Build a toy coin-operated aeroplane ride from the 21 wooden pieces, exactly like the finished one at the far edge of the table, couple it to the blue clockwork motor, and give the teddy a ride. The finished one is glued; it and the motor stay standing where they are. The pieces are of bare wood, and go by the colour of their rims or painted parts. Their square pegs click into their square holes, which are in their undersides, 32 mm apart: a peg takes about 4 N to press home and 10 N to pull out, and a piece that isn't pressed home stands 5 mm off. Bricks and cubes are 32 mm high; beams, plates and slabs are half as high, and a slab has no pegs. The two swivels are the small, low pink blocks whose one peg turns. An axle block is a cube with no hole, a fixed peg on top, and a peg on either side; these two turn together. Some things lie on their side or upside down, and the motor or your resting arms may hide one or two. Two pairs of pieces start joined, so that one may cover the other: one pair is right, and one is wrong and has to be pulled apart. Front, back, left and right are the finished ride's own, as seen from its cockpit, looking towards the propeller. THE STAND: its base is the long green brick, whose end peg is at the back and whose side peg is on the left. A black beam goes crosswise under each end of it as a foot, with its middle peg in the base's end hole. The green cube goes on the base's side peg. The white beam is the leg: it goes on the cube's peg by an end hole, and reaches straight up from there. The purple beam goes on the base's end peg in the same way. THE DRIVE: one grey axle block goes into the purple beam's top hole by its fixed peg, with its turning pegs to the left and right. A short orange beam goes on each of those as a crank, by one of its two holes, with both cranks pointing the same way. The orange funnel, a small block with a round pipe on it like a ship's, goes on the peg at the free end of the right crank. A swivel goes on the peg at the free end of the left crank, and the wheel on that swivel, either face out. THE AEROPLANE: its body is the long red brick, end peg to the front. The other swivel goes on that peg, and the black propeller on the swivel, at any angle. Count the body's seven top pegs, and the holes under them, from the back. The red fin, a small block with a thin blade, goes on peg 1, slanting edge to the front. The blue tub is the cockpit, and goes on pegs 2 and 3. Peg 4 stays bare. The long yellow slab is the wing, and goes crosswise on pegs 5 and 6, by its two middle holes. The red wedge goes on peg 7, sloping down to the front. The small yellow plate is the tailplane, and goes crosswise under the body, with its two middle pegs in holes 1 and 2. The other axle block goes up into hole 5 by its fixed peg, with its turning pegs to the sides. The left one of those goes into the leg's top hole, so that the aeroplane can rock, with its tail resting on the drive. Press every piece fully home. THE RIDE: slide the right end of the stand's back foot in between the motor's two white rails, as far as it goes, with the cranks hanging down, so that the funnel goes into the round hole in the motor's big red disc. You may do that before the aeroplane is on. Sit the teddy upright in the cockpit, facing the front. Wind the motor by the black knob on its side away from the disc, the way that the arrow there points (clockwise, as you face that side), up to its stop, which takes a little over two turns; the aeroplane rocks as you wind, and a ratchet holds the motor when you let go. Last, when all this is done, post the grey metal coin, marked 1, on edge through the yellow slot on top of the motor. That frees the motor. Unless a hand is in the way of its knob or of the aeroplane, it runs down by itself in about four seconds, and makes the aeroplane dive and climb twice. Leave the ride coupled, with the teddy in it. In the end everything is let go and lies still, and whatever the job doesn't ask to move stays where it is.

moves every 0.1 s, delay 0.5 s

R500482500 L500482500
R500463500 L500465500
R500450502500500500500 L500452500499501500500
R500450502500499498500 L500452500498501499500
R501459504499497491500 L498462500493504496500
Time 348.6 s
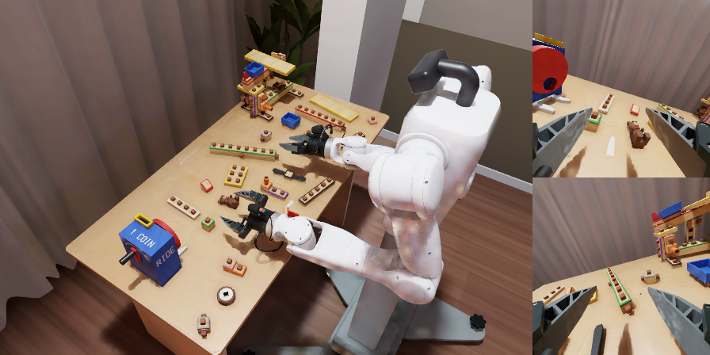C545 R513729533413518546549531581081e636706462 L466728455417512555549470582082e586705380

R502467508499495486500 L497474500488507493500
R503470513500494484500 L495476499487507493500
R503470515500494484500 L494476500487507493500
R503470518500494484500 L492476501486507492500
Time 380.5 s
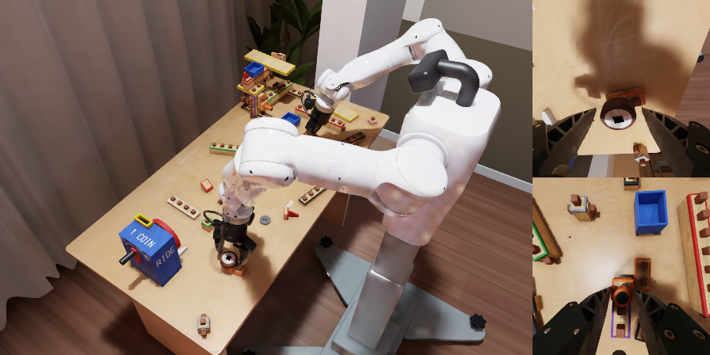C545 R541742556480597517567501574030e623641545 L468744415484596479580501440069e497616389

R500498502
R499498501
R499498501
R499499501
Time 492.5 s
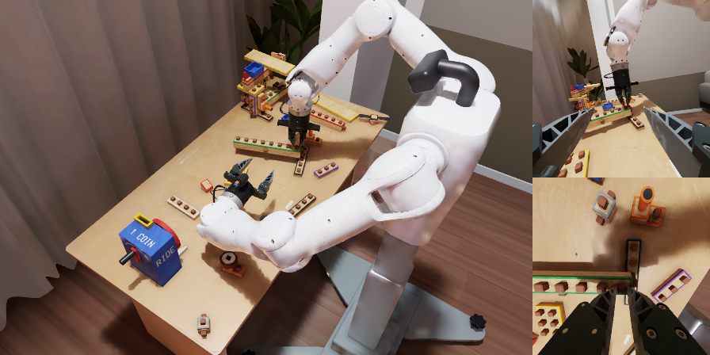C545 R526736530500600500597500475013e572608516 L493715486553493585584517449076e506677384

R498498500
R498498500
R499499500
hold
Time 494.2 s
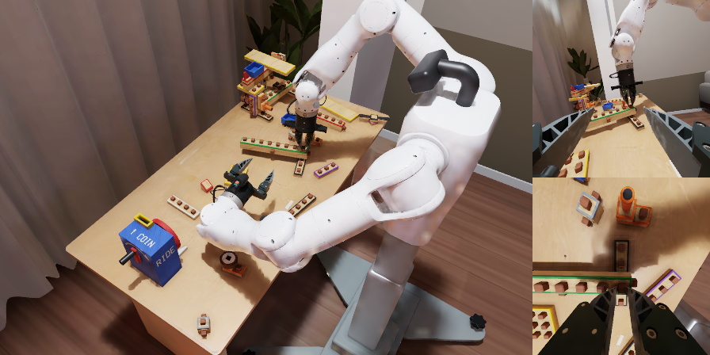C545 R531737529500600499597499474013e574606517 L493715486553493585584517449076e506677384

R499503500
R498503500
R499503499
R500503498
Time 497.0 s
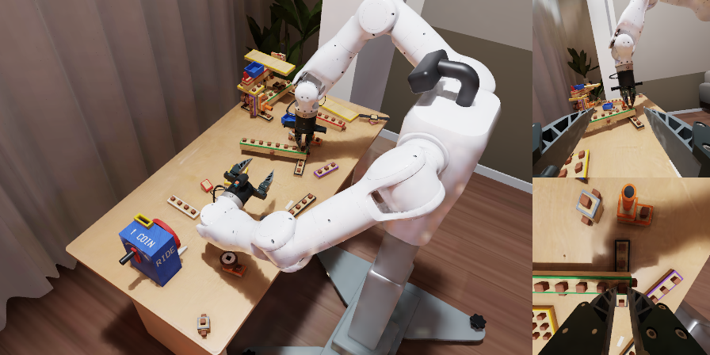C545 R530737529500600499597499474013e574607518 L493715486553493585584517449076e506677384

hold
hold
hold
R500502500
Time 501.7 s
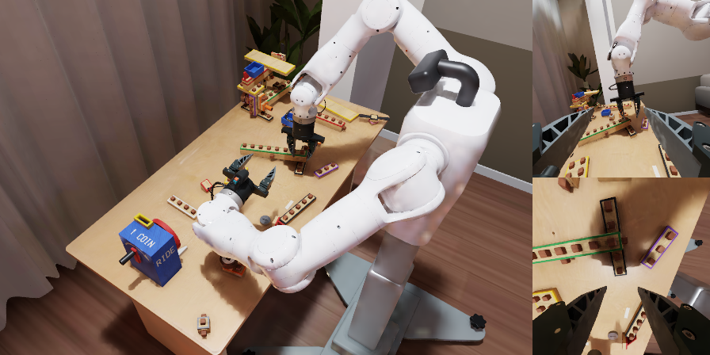C545 R526734509498600491589498455049e573604515 L494699474553493585584517449076e505667366

R501508468497507502500e495515503
R502506474497505501500
R501503485498503501500
R501501495
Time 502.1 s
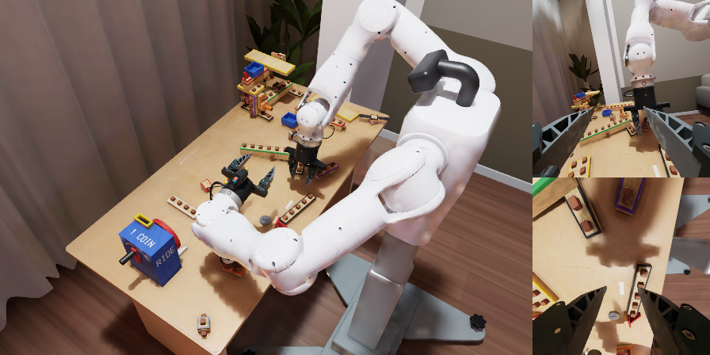C545 R524739485487598484578501437049e571608515 L494698474552493585584517449076e506667365

hold
hold
hold
R498510499
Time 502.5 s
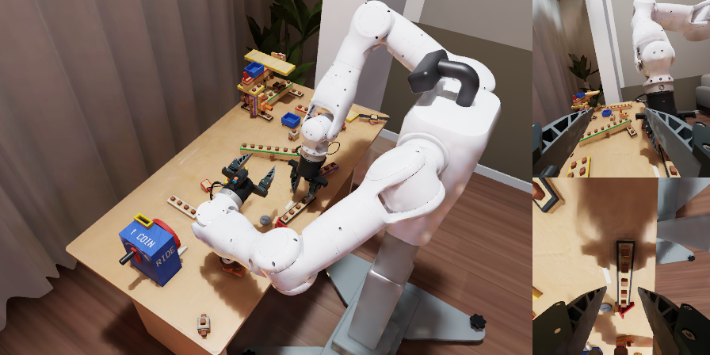C545 R524741472482597482572500430049e569613516 L494698474553493585584517449076e506667365

R497521496
R497524496
R498522497
R498516498
R499513498
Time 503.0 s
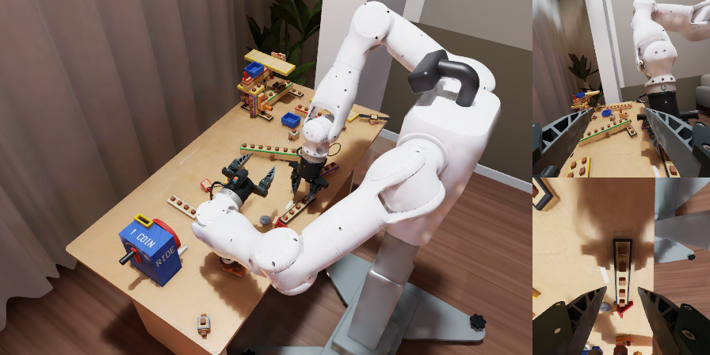C545 R524742472482597481571500430049e568615516 L494698474553493585584517449076e506667365

R499508500
R499504501
R500501501500499500460
R500501501500499500460
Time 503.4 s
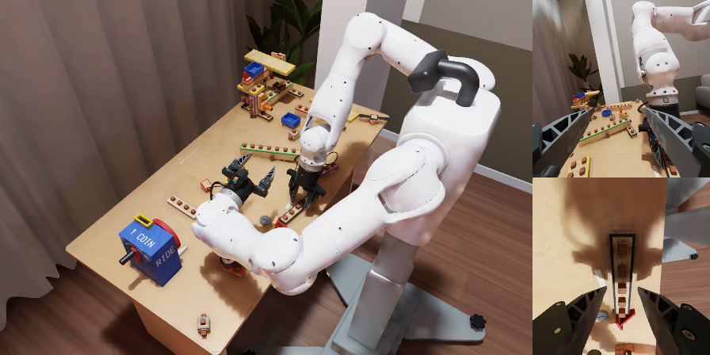C545 R523749470481596481571500430049e565621515 L494698474553493585584517449076e506667365

R500501502500500500464
R500501502500500500470
R500501501500500500470
R500501501500500500470
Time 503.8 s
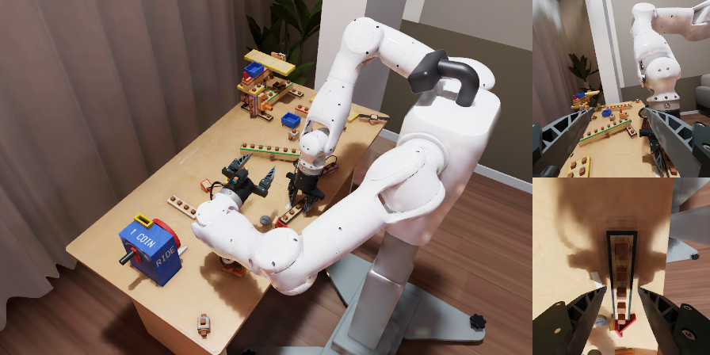C545 R522752469482596481571500430042e564623514 L494698474553493585584517449076e506667365

hold
hold
hold
hold
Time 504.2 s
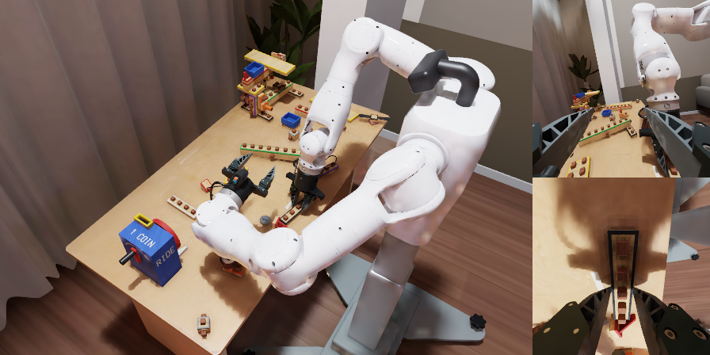C545 R522752469482596481572500430031e564623514 L494698474553493585584517449076e506667365

R500488500
R499476500
R495472504500505500490
R491476508500511501490
R487486514500519501490
R486494518500526500490
R485500519500529500490
R485502518499528501490
R485504518499528501490e504517510
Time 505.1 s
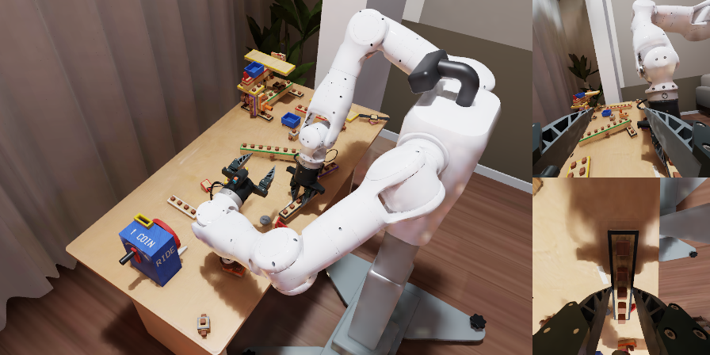C545 R522746470482597481569499428031e566618515 L494698474553493585584517449076e506667365

R485505519500529500490
R485506517499530500490
R484506517499529500490
R485506517500528500490
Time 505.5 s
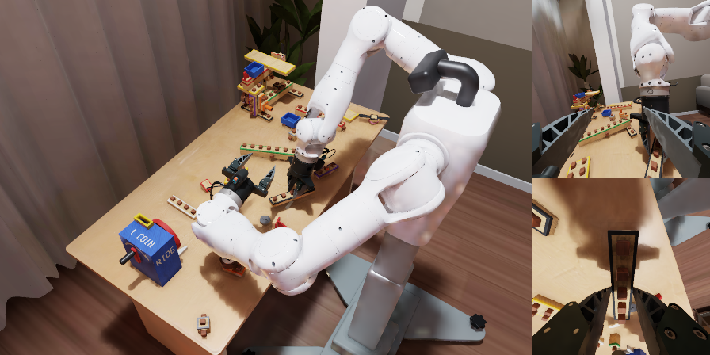C545 R517743478476597491536500407031e569619518 L494698474553493585584517449076e506667365

R485506517500528501490
R488506513500523501490
R490506510500519500490
R493510505499511500490e498517500
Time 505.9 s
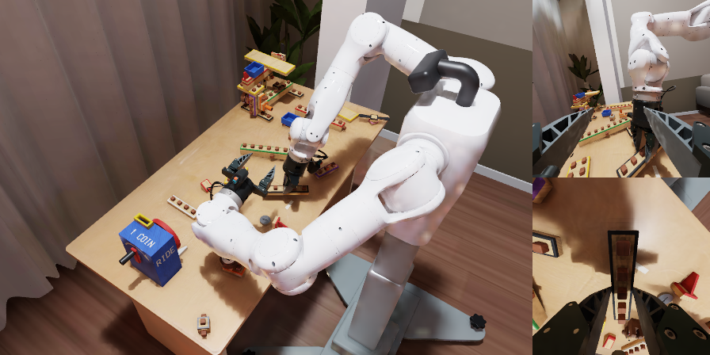C545 R511745486474597501494500400031e569625521 L494698474553493585584517449076e506667365

R495514502499505500490e499517500
R500512501
R500506501
R499502500
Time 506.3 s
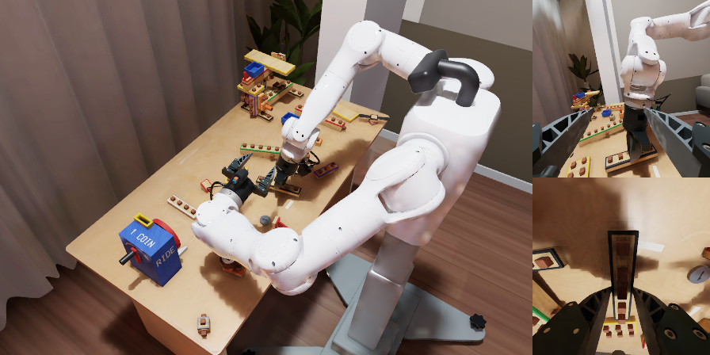C545 R506747493476596511458500409031e568631520 L494698474553493585584517449076e506667365

R498502500
R498501500500500501519
R499500499500500501519
R500500499500500500517
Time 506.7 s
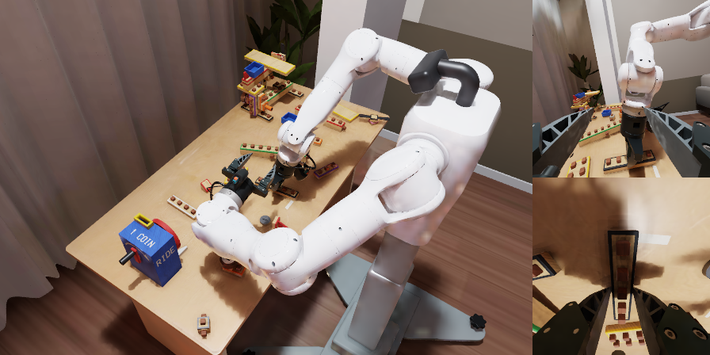C545 R505751494478597512451500413031e567636520 L494698474553493585584517449076e506667365

hold
hold
hold
hold
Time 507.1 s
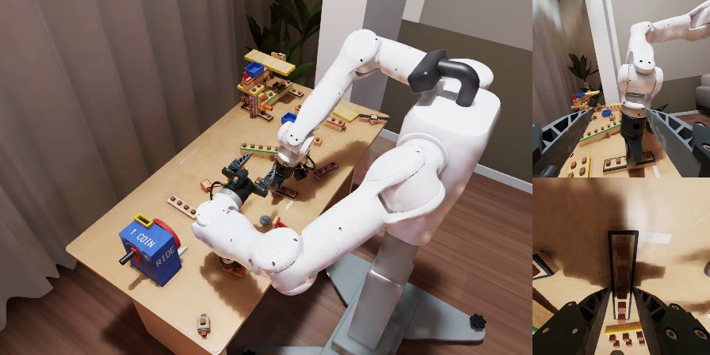C545 R505752494477597512450499413039e567636520 L494698474553493585584517449076e506667365

R502489499
R505479497
R501471513500497500500
R497469529500495500500
R489476552500494499500
R486486563499492498500
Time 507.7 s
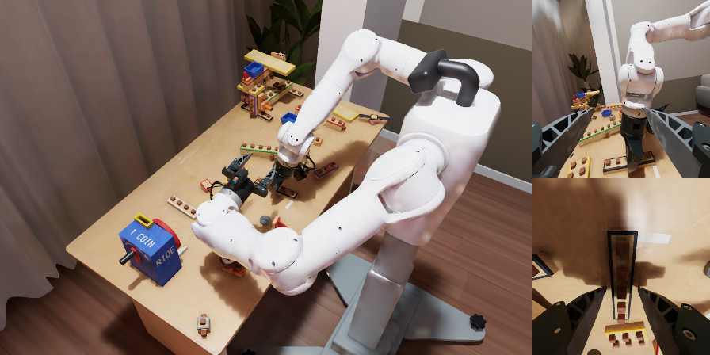C545 R505751494477597512450500413049e568635520 L494698474553493585584517449076e506667365

R485491571500492498500
R485492569500493498500
R487494557500494499500e506510506
R490496548500496499500e502512504
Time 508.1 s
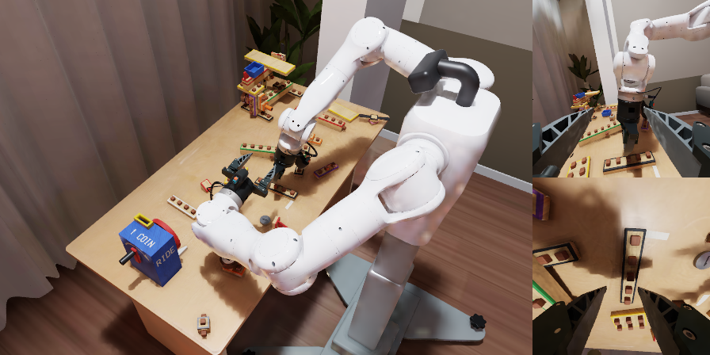C545 R506743498478597511454500411049e571629523 L494698474553493585584517449076e506667365

R494499532499497499500
R493498527500498499500
R497499513
R499500506
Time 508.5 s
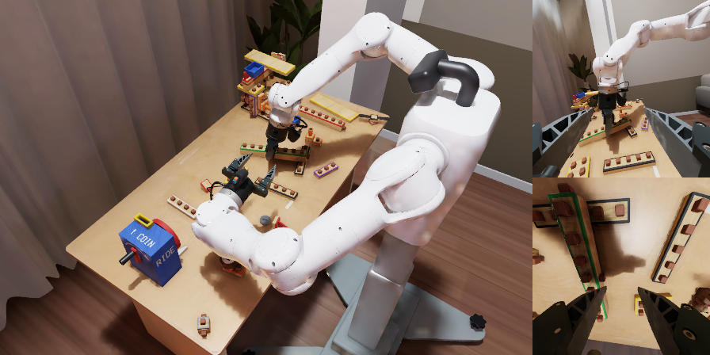C545 R500738525481598506469500405049e576628528 L494698474553493585584517449076e506667365

hold
hold
hold
hold
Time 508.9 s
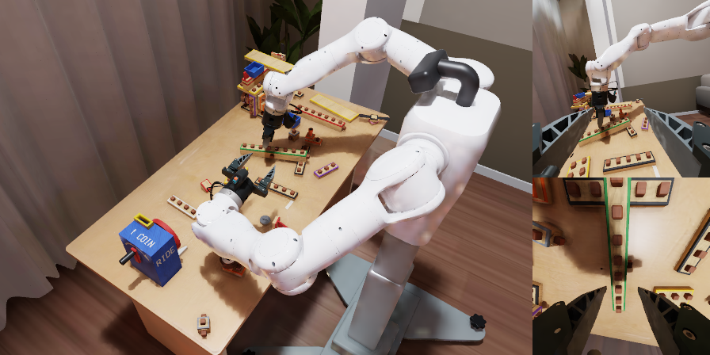C545 R497737537482598505473500404049e576631528 L494698474553493585584517449076e506667365

R500508500
R499516501
R499522501
R499523501
R498522501
R497520501
R497516501
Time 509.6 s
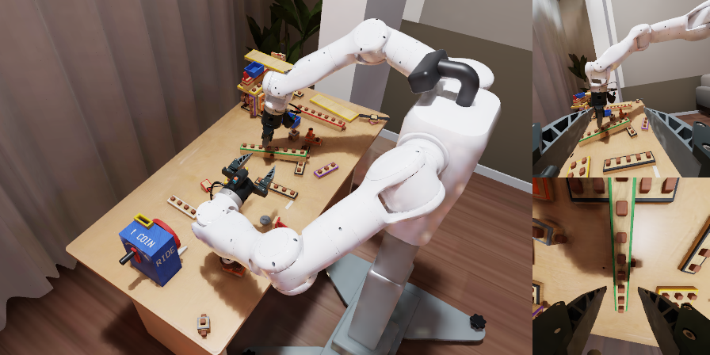C545 R497738538482598505474500404049e575632528 L494698474553493585584517449076e506667365

R498512500
R499507501
R499503501
R499501501500500501460e497496497
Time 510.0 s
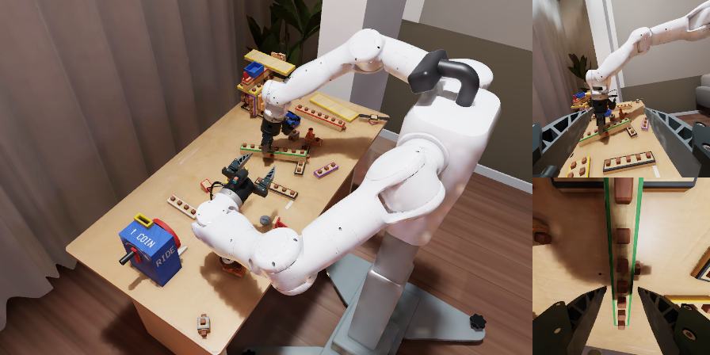C545 R496747539482598505474500404049e573639526 L494698474553493585584517449076e506667365

R499500500500500501460e497496497
R500498502501499500464
R499498501501500500470
R499498501501500500470
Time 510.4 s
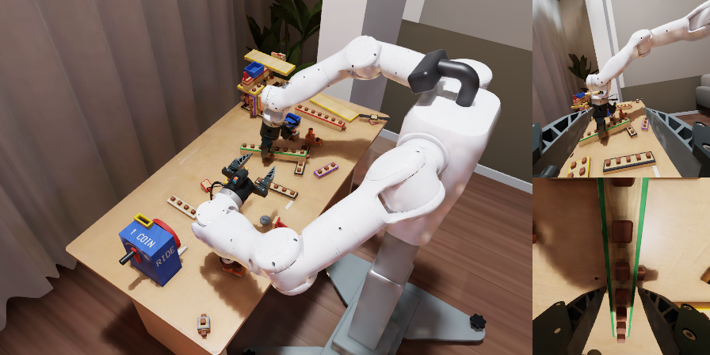C545 R496751539483598505474500404049e571643524 L494698474553493585584517449076e506667365

R499499500500500500470
hold
hold
hold
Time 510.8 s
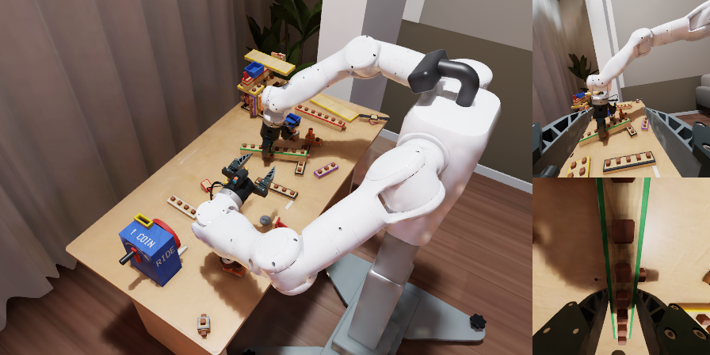C545 R496752539482598504474499404031e571642523 L494698474553493585584517449076e506667365

hold
R500489499
R500478498
R501478492500492501490
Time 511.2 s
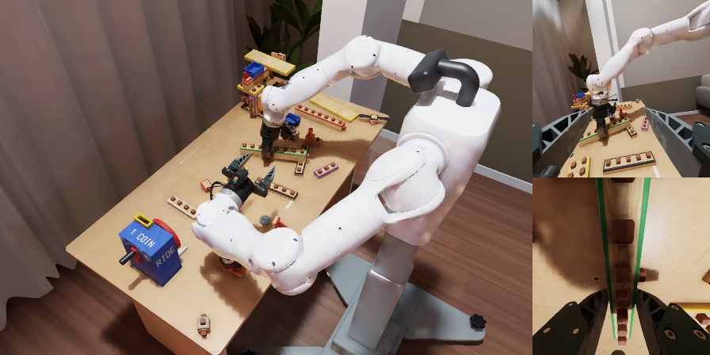C545 R496751539482598505474500403031e571641523 L494698474553493585584517449076e506667365

R503484485499484502490
R507491479499481501490
R509493480499480501490
R508494478499479501490
R509495478500479501490
R508496477499479501490
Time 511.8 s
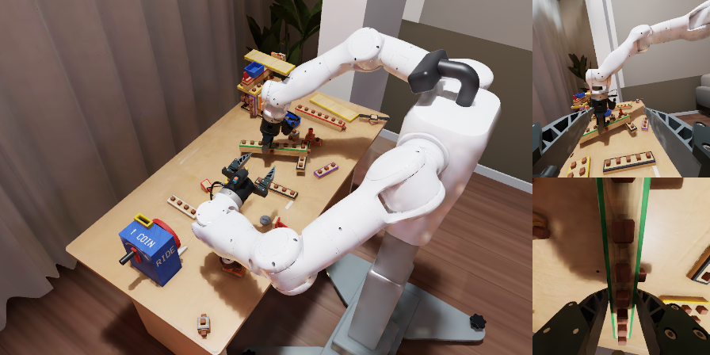C545 R496745536481598503482500402031e572636525 L494698474553493585584517449076e506667365

R509496477499479501490
R509497479500480501490
R509497477499479501490
R508497476499479501490
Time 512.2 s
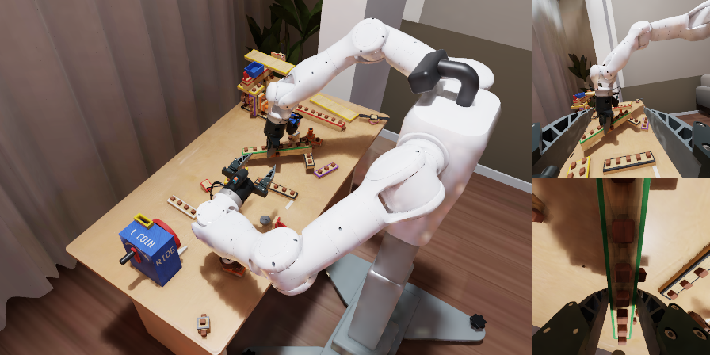C545 R499742527480598497512499401031e574630526 L494698474553493585584517449076e506667365

R508496477500479501490
R508496476500479501490
R508497476499479501490
R509497477499479501490
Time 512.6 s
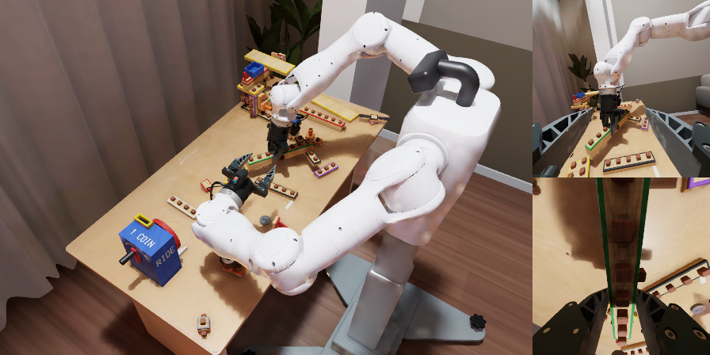C545 R502741518480597490541499409031e574625526 L494698474553493585584517449076e506667365

R509497478500479500490
R507497480500482500490
R505498483499485501490
R504499491499492500490
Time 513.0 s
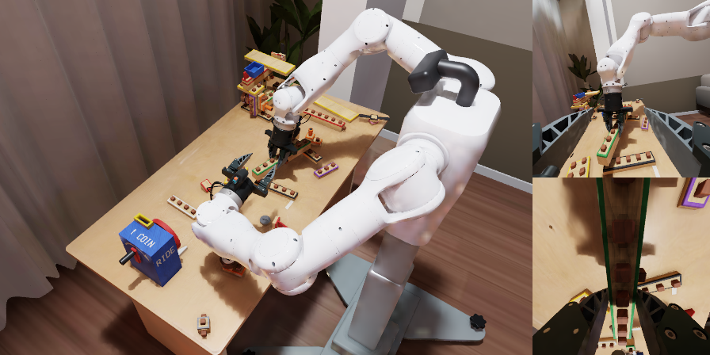C545 R504740510482597484564499423031e573622524 L494698474553493585584517449076e506667365

R503500497
hold
hold
hold
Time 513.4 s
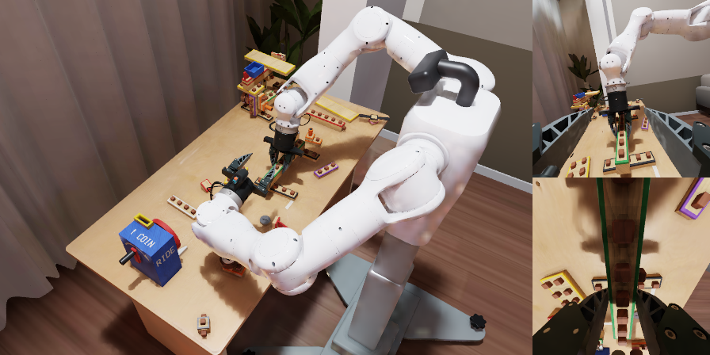C545 R507739501486597479583500444031e572619521 L494698474553493585584517449076e506667365

R507506511
R514511522500501499490
R519515529
R519515529501501499490
R511512518
R504509506
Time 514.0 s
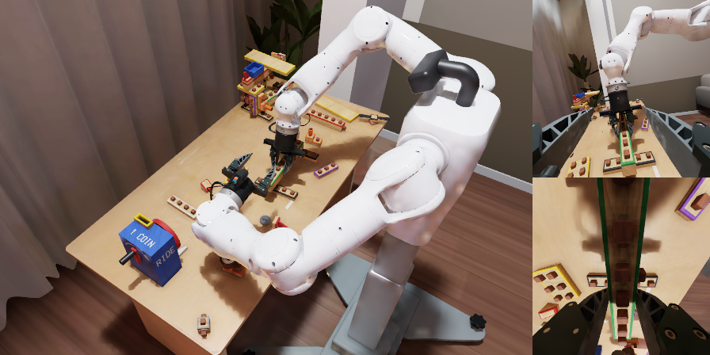C545 R508739500488597477587499451031e571619521 L494698474553493585584517449076e506667365

R499504500
hold
hold
hold
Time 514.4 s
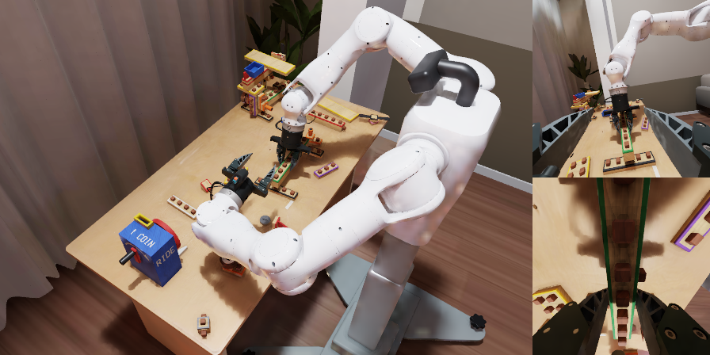C545 R515744510489597478587499450031e574621524 L494698474553493585584517449076e506667365

hold
R500501500
R500502499
R500502500
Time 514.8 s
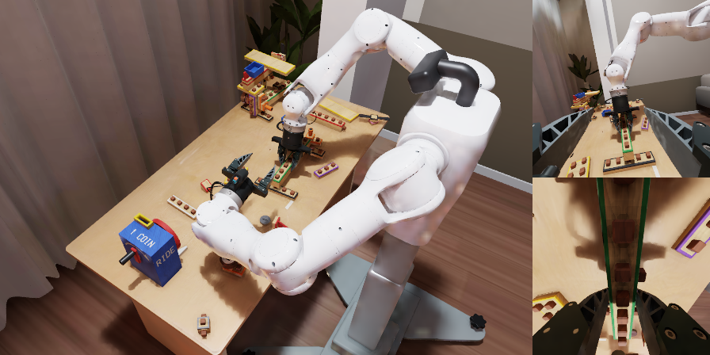C545 R515745511489597479586499449031e574622525 L494698474553493585584517449076e506667365

R499502500
R499502500
R500502500
R500503500
R499503500
R499503500
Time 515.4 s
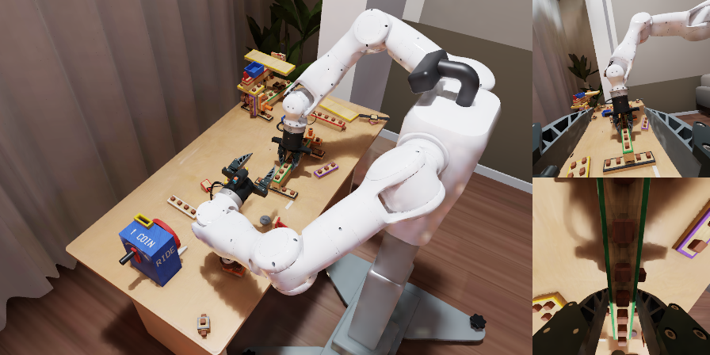C545 R515746510489597478586499450031e574622525 L494698474553493585584517449076e506667365

R499503500
R499502500
hold
hold
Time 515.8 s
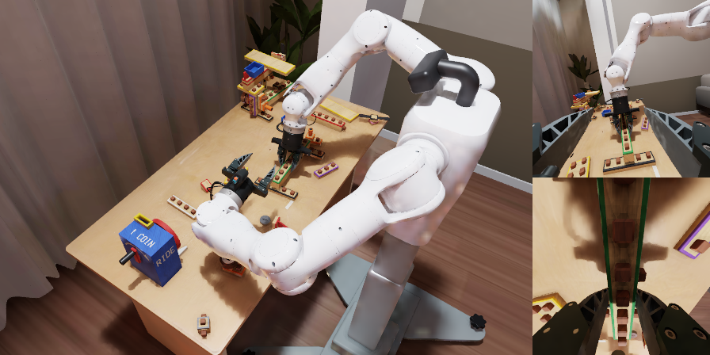C545 R515747510489597478586499450031e574623525 L494698474553493585584517449076e506667365

hold
R500498500
R500496500
R500493500
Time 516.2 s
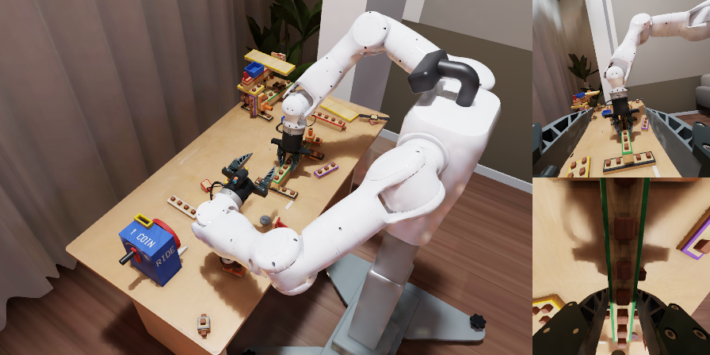C545 R515747510489597479586499450031e573624525 L494698474553493585584517449076e506667365

R500491500
R500493501
R500497500
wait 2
R495495491
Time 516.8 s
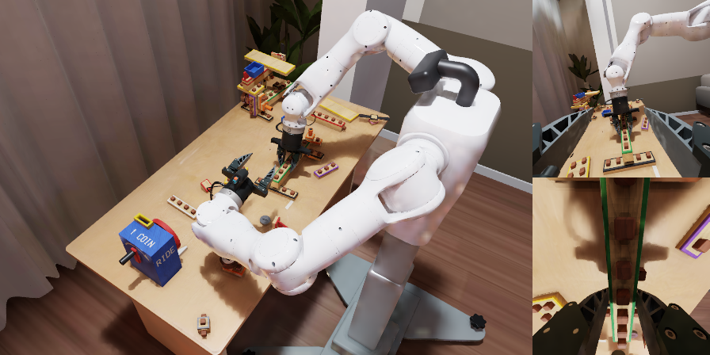C545 R515746510489597479587499450031e574623525 L494698474553493585584517449076e506667365

R490491482
R486488477
R487488478
R490490482
R492492485
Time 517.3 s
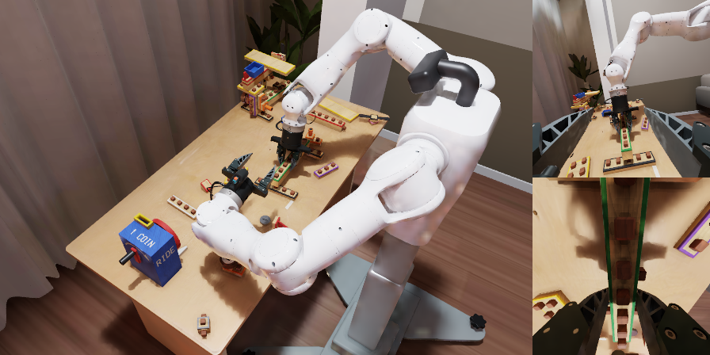C545 R514745510489597479586499450031e574622524 L494698474553493585584517449076e506667365

R495496491
R498498496
hold
hold
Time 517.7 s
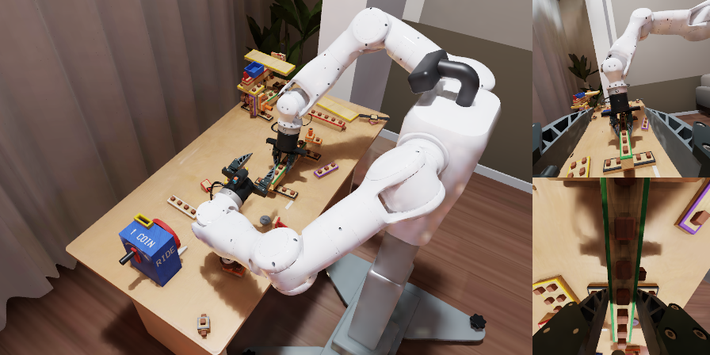C545 R510741504489597479586499449031e572620522 L494698474553493585584517449076e506667365

hold
R506504511501500499490
R513509521502500499490
R518512528503500498490
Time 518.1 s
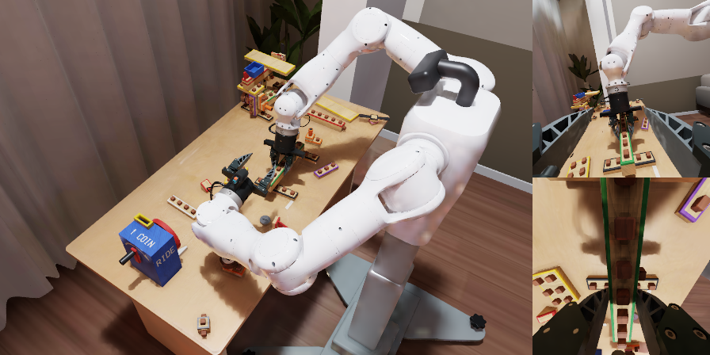C545 R508740500489597479586499450031e571619520 L494698474553493585584517449076e506667365

R519512528503500498490
R511510517
R505509506
R501505500
R500502501
hold
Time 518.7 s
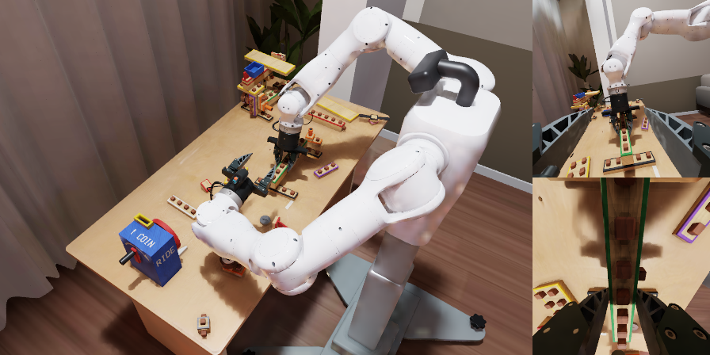C545 R513742507490598481587499450031e572620522 L494698474553493585584517449076e506667365

hold
hold
hold
R501501500
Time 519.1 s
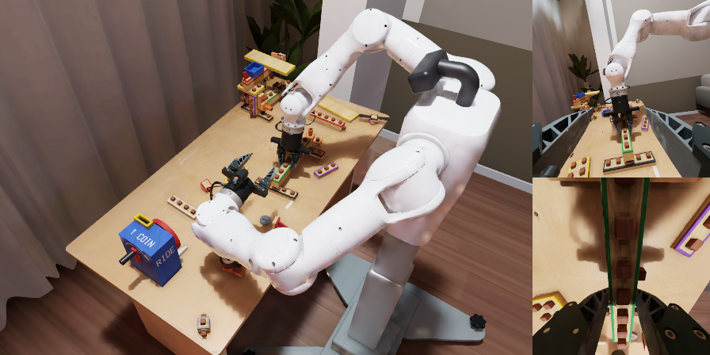C545 R515745510491598482586499450031e572621523 L494698474553493585584517449076e506667365

R501502500
R501503500
R501503500
R500502500
R500502501
R499503501
R499503501
R499503500
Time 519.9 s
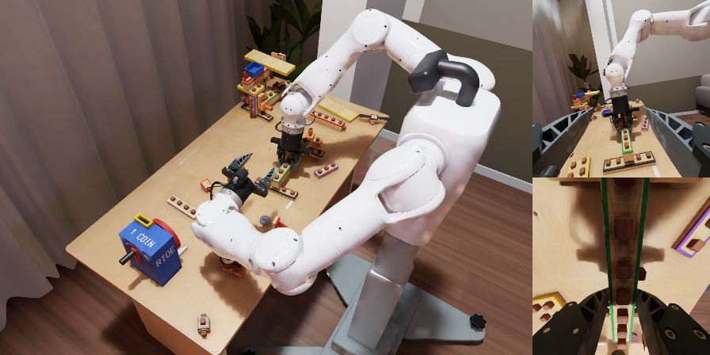C545 R515746510491598482587499450031e572621523 L494698474553493585584517449076e506667365

R499503500
R500502500
hold
hold
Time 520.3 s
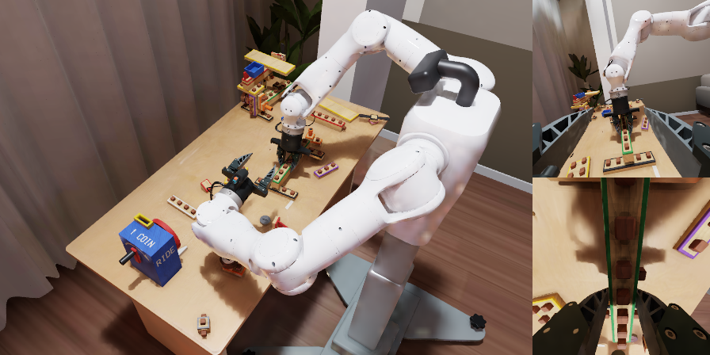C545 R515746510491598482587499450031e572622523 L494698474553493585584517449076e506667365

hold
R500502500
R501504500
R501505500
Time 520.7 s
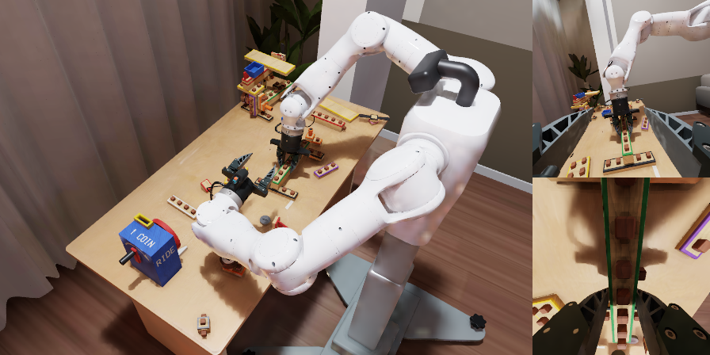C545 R515747510491598482587499450031e572623523 L494698474553493585584517449076e506667365

R501505500
R501505500
R501506501
R501505501
R501505500
R501505500
R501504500
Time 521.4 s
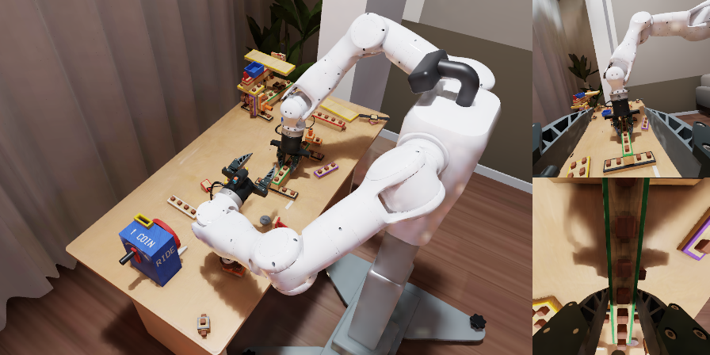C545 R515749510491598482587499450031e571624523 L494698474553493585584517449076e506667365

R501504500
R501505500
R501505501
R501504501
R501504500
R501505500
R501505500
R501504500
R501504500
R501505500499500501490
R501506500498500501490
R501506500500500502490
R501504501502500502490
R501503501504500500490
R502502500504500498490
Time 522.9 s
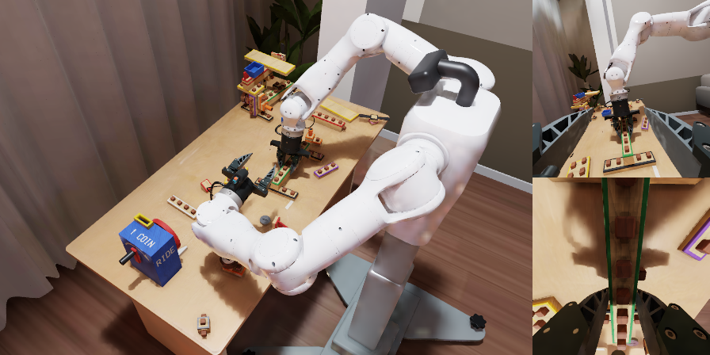C545 R515749510491598482587499450031e572624523 L494698474553493585584517449076e506667365

R501502500502500497490
R501502501499500496490
R501503500497500498490
R502505500496500501490
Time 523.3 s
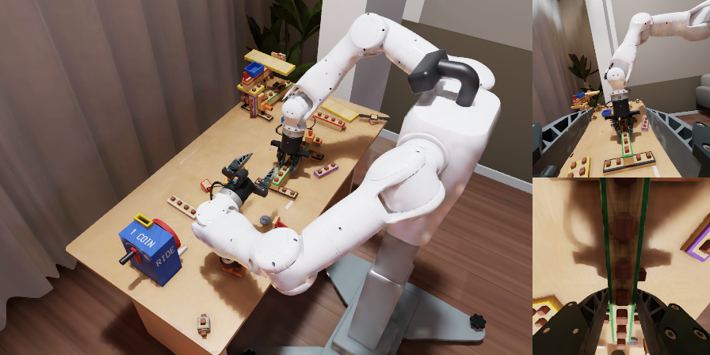C545 R515749510489598482587500450031e572624523 L494698474553493585584517449076e506667365

R502504500498501501490
R502503500502501501490
R502502500
R502502500
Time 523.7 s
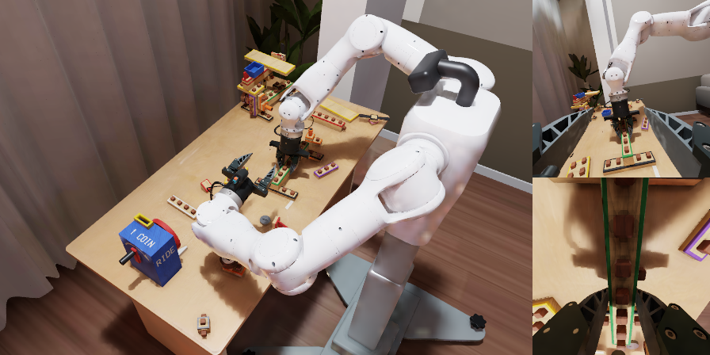C545 R515749510493598483587498451031e571624522 L494698474553493585584517449076e506667365

R502502500
R502502501
R502502501
R502502500
